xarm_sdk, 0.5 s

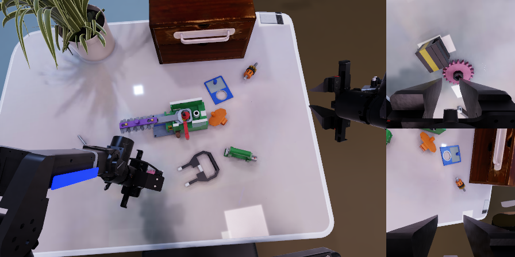R 382 -354 292, 58 15 -80, 81 2 58, 39. L 277 131 43, -13 -21 -97, 93 -38 -4, 30. Camera 206 -40 759, 30 -3 -95, -16 -99 -2
right.set_servo_cartesian([381.5, -353.7, 292.1, 144.0, -6.3, 96.1])
right.set_gripper_position(364)
left.set_servo_cartesian([276.9, 131.3, 43.5, -177.7, 14.1, 68.5])
left.set_gripper_position(281)

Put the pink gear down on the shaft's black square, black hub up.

right.set_servo_cartesian([381.6, -353.8, 292.1, 144.0, -6.3, 96.0])
right.set_gripper_position(355)
left.set_servo_cartesian([288.2, 123.8, 46.5, -180.2, 14.9, 69.3])
left.set_gripper_position(282)
